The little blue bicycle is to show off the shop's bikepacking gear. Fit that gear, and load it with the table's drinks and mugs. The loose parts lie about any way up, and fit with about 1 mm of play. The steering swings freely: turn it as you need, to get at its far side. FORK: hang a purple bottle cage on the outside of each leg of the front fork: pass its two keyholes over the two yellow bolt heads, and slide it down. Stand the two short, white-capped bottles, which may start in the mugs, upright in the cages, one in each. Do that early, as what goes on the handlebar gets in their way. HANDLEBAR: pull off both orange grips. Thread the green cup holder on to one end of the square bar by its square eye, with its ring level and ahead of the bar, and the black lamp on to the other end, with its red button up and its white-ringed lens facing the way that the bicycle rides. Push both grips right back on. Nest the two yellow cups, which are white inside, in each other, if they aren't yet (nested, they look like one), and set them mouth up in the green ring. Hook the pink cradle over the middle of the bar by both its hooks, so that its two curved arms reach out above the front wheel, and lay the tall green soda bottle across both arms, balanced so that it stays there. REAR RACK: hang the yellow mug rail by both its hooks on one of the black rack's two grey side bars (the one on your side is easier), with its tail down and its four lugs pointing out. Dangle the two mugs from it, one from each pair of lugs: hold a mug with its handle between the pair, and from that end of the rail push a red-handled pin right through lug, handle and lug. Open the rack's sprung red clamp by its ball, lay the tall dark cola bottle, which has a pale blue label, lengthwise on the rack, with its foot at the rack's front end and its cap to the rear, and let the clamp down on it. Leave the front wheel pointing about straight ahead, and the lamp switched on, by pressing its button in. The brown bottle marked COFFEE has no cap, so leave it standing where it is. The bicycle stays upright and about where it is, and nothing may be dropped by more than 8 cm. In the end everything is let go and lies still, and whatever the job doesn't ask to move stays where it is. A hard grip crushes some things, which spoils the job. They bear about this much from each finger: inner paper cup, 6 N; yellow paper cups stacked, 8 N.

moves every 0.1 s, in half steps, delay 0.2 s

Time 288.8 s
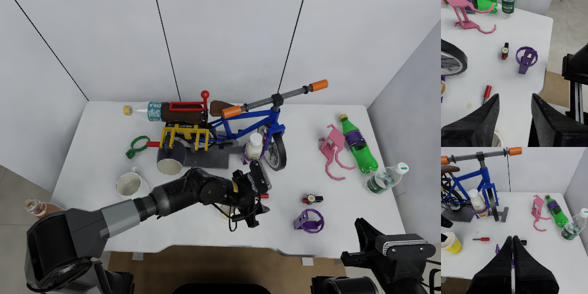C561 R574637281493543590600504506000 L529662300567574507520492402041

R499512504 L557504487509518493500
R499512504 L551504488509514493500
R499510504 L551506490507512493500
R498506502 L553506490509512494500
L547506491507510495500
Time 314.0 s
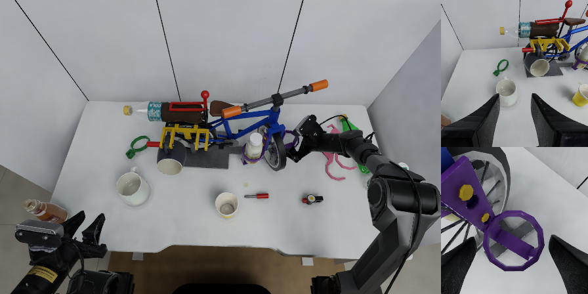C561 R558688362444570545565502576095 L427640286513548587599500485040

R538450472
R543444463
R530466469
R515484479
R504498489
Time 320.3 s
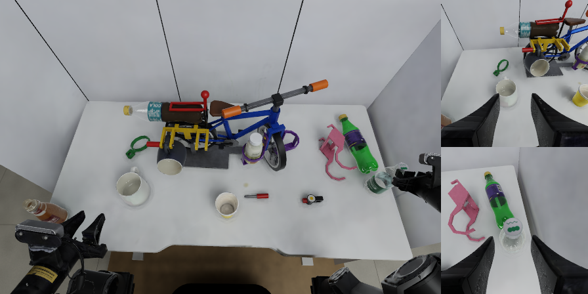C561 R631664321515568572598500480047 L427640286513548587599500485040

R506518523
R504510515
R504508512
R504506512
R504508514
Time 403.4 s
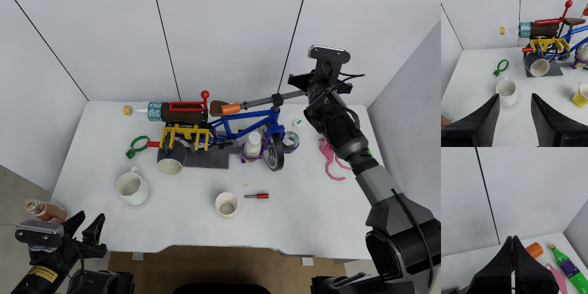C561 R564621375523541588597501475000 L427640286513548587599500485040

R500516500
R500516500
R502522498
R502520498
R502520498
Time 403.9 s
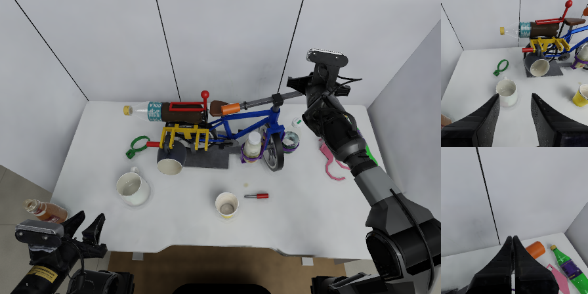C561 R564622375522539589597501475000 L427640286513548587599500485040

R502518498
R502518498
R502518498
R502518498
R502516498
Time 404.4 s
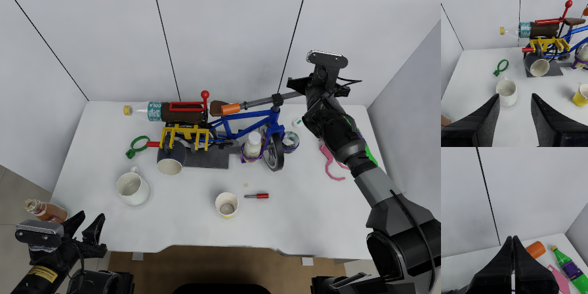C561 R564623375522539589597502475000 L427640286513548587599500485040

R502512500
R502510500
R502510500
R502510500
R502510500
R502508500
R502508500
R502508500
R500508500
R500500500
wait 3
R500478500502500502500
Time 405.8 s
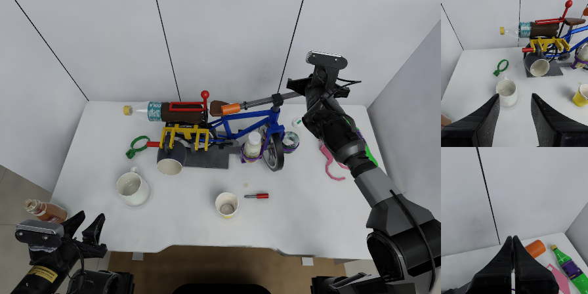C561 R564623374522540589597501475000 L427640286513548587599500485040

R500458500
R502442500
R502426502
R495422495504496501500
R490424487503494504500
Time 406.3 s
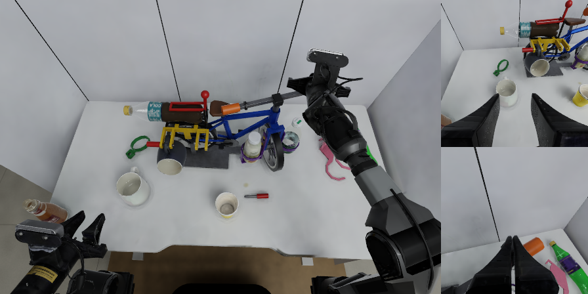C561 R564622374523544587597501474000 L427640286513548587599500485040

R483456466495490505500
R476482447486484504500
R478482451492484503500
R481490456490484504500
R484500460488486504500
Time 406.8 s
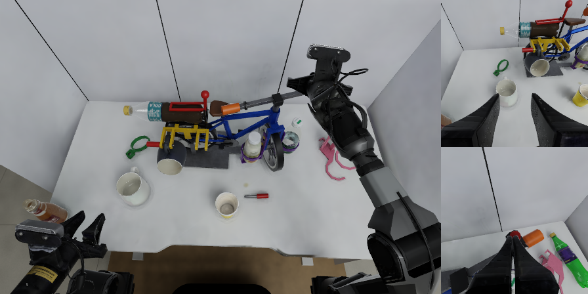C561 R561622368517555582598501479000 L427640286513548587599500485040

R487512468486486504500
R490518473488488504500
R494514491497490505500
R501506504503494504500
R504486510510496502500
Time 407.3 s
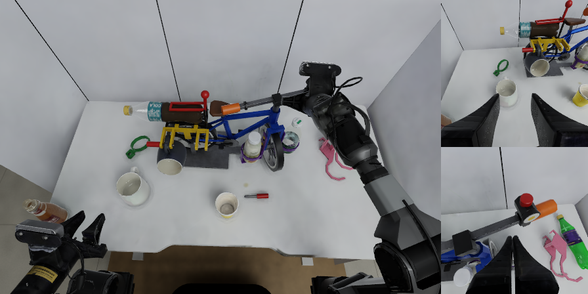C561 R557632361509568573599501487000 L427640286513548587599500485040

R503480518514498502500
R501482522514498502500
R502482524514498502500
R503478522514498500500
R503476522514500500500
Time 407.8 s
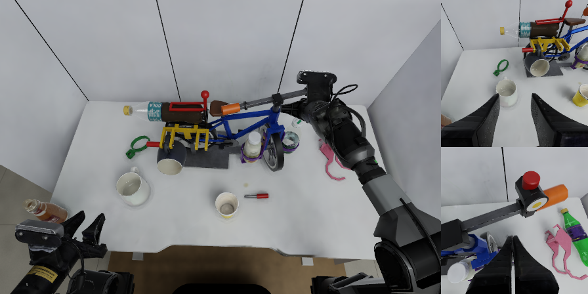C561 R557639361507570571599502489000 L427640286513548587599500485040

R503476522514500500500
R503476522514500500500
R503478522514498500500
R506478523514498500500
R505472521514498500500
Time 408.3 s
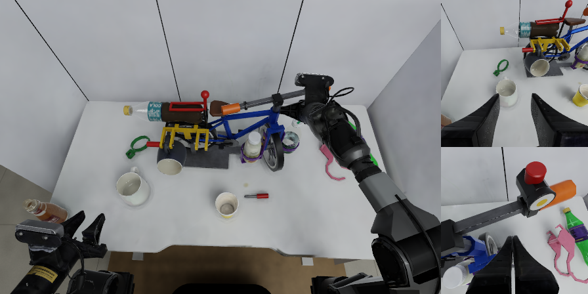C561 R557642363507570571599502488000 L427640286513548587599500485040

R503466518514498500500
R502462516514498500500
R502462516514498500500
R502462516514498500500
R502462516514500500500
R502466512512500498500
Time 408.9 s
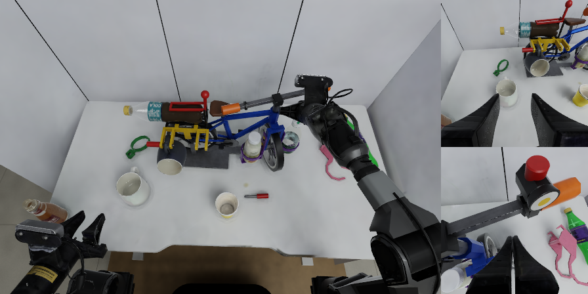C561 R558643364507570571599502489000 L427640286513548587599500485040

R502470510510500500500
R499480506506500501500
R498486502
R500492500
R502496498
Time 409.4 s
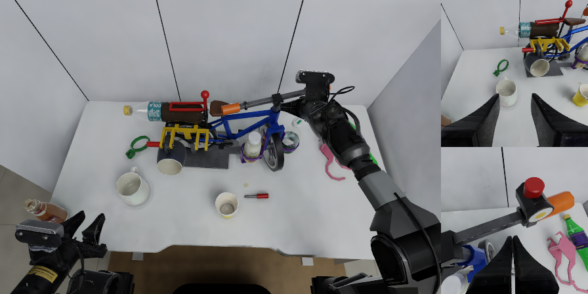C561 R558640366507566575599502489000 L427640286513548587599500485040

R502496498
hold
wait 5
R496502515
R493502531500498498500
R487504547
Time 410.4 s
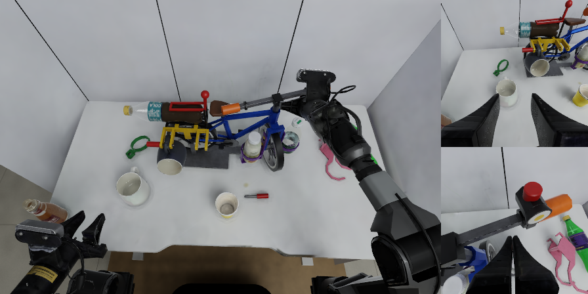C561 R558639366507565575599503489000 L427640286513548587599500485040

R480514556496494499500
R471516557496492499500
R462518555496490499500
R458518543496490499500
R453518536496490501500
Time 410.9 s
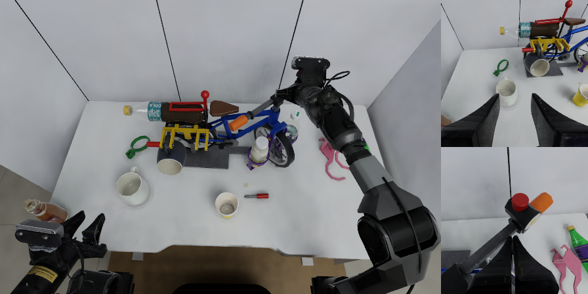C561 R555636375505564577600502491000 L427640286513548587599500485040

R453518524494490501500
R456518517494490501500
R457518511496492499500
R459518508496492499500
R464518506496494501500
